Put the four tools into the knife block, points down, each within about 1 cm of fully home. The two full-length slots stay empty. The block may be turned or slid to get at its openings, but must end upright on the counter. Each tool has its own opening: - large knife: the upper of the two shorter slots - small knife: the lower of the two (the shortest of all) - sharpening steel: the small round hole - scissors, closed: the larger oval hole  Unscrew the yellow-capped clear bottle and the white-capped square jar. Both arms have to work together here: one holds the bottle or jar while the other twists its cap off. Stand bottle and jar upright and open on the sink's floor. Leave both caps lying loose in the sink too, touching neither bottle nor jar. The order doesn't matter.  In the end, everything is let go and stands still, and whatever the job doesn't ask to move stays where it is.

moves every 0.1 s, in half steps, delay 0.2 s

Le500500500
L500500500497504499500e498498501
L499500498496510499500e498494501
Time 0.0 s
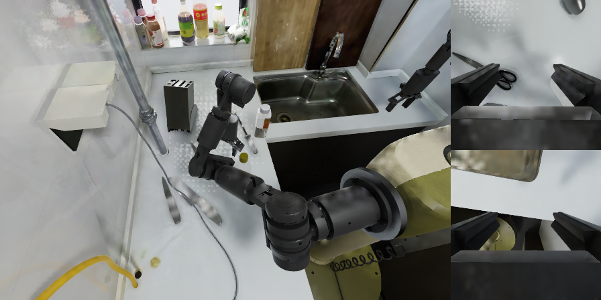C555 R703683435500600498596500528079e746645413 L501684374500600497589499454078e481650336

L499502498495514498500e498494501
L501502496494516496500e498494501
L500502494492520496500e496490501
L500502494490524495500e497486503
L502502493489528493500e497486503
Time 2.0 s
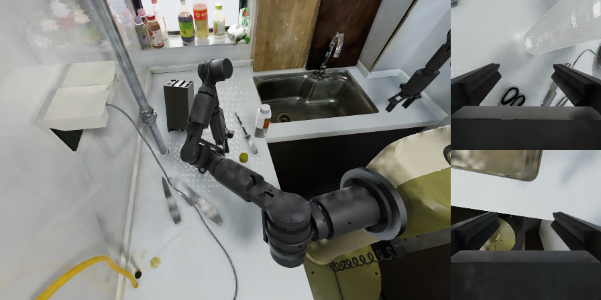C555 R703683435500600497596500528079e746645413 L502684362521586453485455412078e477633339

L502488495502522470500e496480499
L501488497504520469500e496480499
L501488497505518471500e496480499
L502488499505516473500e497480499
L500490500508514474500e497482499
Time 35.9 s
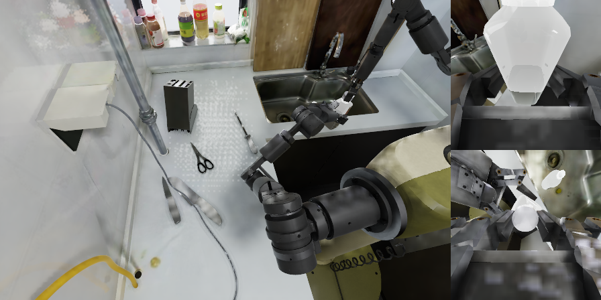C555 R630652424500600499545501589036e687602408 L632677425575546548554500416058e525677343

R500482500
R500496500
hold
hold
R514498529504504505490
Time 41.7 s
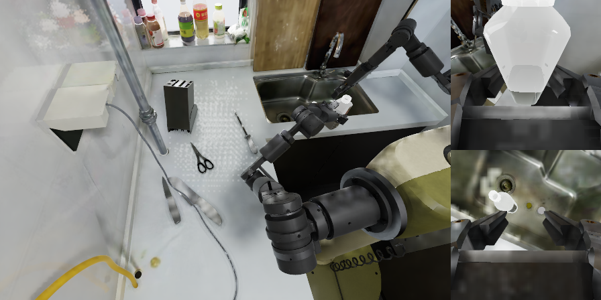C555 R644683464484596524584501554058e716630418 L632677425575546548554500416058e525677343

R479412444501506504500e465464497
R477414440501506504500e462464494
R477424432
R476430424502504499500
R476446413
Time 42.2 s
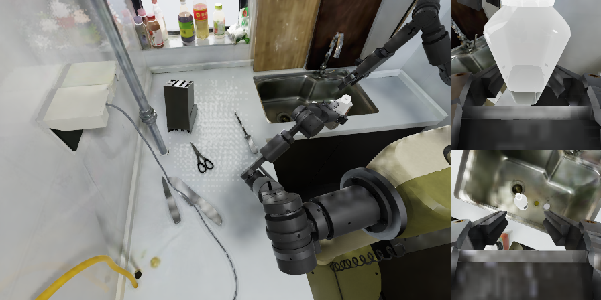C555 R638659449482595525588504548058e708619418 L632677425575546548554500416058e525677343

R475460403501500496500
R480476412500498494500
R481488420502496495500
R490496457
R497500491
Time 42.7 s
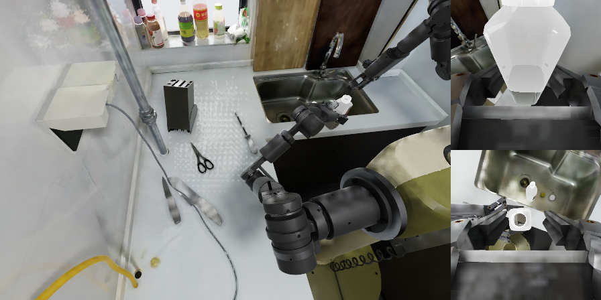C555 R632647425485595526588501547058e696612414 L632677425575546548554500416058e525677343

hold
hold
R498522507
R495544516
R493546517
R494542513
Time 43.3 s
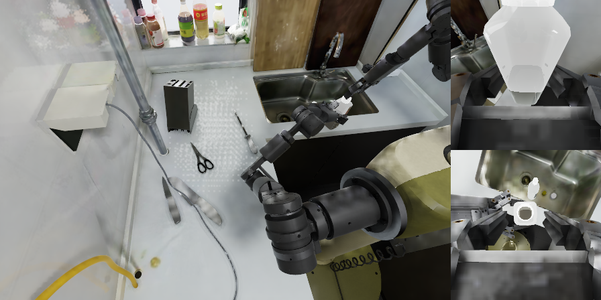C555 R631650423485595527588500547058e694613413 L632677425575546548554500416058e525677343

R496524506
R498506501
hold
hold
R500500500500500500460
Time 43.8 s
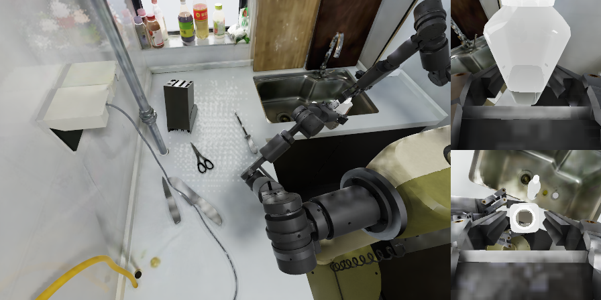C555 R630657425486595527588500547058e695618414 L632677425575546548554500416058e525677343

R500500500500500500460
R500500500500500500460
R500500500500500500468
R500500500500500500468
R500500500500500500468
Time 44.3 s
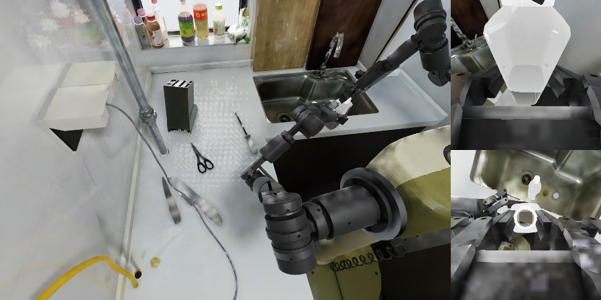C555 R629657425485595527588501547033e695618414 L632677426575546548554500416058e525677343

hold
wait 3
L500500500500500500520
L500500500500500500520
L500500500500500500519
L498502501498500501509
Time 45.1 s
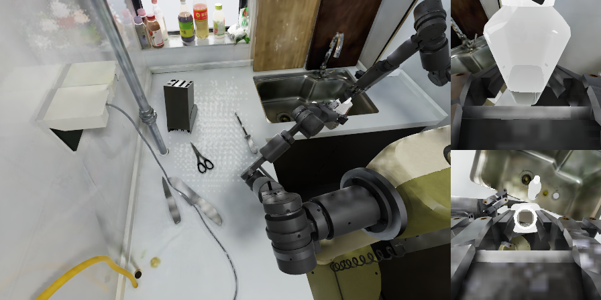C555 R629657425485595527588500547033e695618414 L632677426575546548554500416064e525677343

hold
hold
hold
L481496488
L459492474
L441488463
